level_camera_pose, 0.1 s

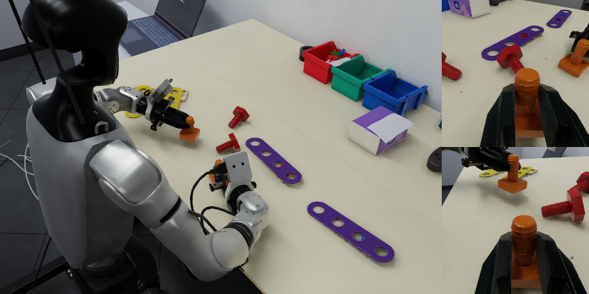R -1 668 748, -41 10 90, 91 1 42, 19. L -82 642 890, 92 21 -32, -32 -4 -95, 19. Camera 708, 0 63 78, 100 0 0
R500667437459510590591501542019 L479660473592521468468496405019

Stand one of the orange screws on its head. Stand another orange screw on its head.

R500667437458510590591501542000 L477661471591518463463498407000
